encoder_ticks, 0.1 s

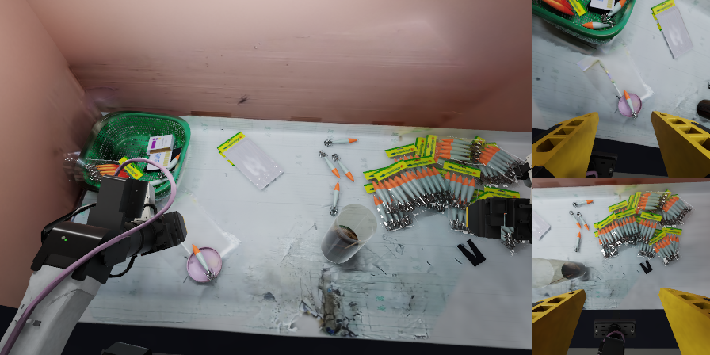R joints -13 77 97 -83 -6 -12, 275 -356 301, 45 0 -89, 1 -100 0, 94. L joints -8 65 63 -63 -1 -27, 255 277 192, 42 -4 -91, 29 -94 18, 67. Camera 42 46 804, 50 3 -86, 5 -100 0
1902,2929,3149,1101,1981,1912,94,1957,2787,2762,1335,2035,1743,67

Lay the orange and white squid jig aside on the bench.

1902,2929,3149,1101,1981,1912,94,1888,2767,2677,1432,1999,1563,66
